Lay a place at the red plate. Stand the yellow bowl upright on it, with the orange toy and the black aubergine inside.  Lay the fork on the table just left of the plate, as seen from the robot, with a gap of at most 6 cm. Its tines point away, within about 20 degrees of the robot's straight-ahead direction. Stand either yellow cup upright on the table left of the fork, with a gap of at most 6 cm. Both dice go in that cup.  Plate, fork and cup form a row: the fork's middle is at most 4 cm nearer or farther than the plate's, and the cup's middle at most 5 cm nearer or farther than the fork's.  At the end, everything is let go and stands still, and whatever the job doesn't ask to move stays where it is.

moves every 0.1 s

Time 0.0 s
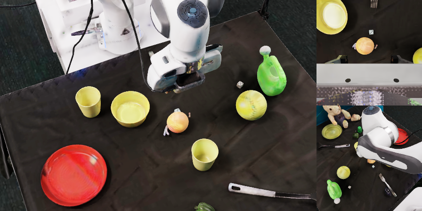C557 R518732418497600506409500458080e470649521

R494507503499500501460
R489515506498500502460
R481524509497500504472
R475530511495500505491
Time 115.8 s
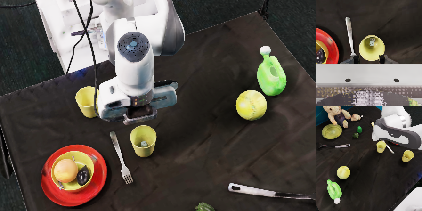C557 R487736397500600501403500474045e468651509

R490485533499501500540
R494492528499501500524
R498495521499501501512
R498495518
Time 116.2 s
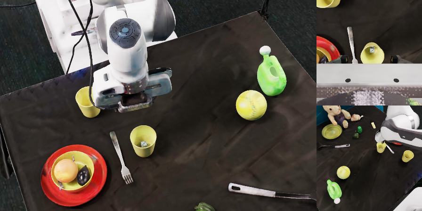C557 R485734403501600502403502475078e459650515

R497494515
R496494515
R495493515
R494492516
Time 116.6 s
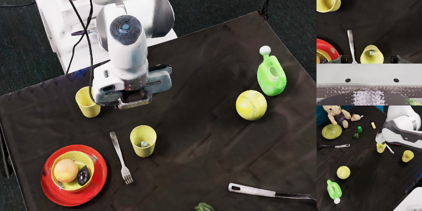C557 R484733406501600503403501475078e457650517

R495492514
R495493512497501501500
R496494509497501501500
R496496508497501502500
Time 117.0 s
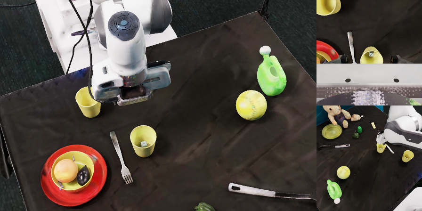C557 R484733407502600502403502475078e455650519

R496496506497501502500
R497496506497501502500
R498496505
R498497504
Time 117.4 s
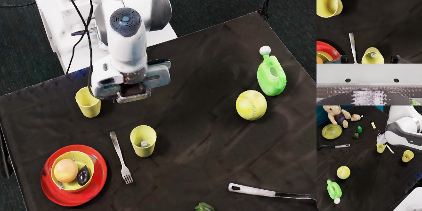C557 R483732409500600501403500476078e453650520

R499499502
hold
R500502498
R501502497
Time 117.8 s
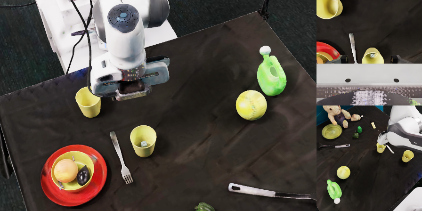C557 R483731410501600500403501476078e451650522

R501502497
R500501497
R500501497
R500501497
R500501497
R500501498
R500501498
R500501498
R500501498
R500501498
R500501498
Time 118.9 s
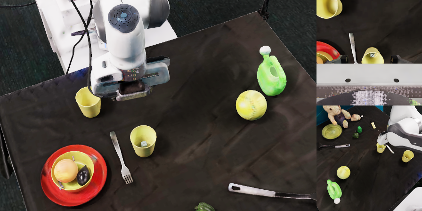C557 R483732410500600500403500476078e451650521

R500501498
R500500498
R500499498
R500498498
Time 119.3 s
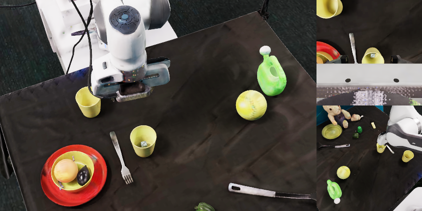C557 R483732409500600500403500476078e452650521

R500498498
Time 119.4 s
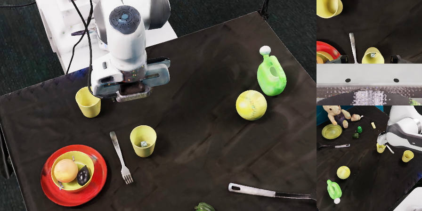C557 R483732409500600500403500476078e452650521

done
